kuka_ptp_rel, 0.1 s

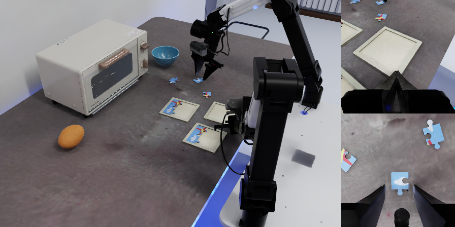R joints 2 118 86 -48 -18 -63, 419 -240 20, 11 31 -94, 91 -41 -3, 45. L joints -65 96 24 37 -10 -8, 185 -22 20, 50 -66 -57, -79 -61 0, 0. Camera -95 876 758, 40 -69 -61, -86 -51 0

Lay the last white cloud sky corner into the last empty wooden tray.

R: PTP_REL {A1 0.00, A2 0.19, A3 -0.31, A4 0.46, A5 -0.01, A6 0.00}
R: GRIP(46.1)
L: PTP_REL {A1 -0.18, A2 0.48, A3 -0.05, A4 0.34, A5 -0.31, A6 0.02}
L: GRIP(0.3)
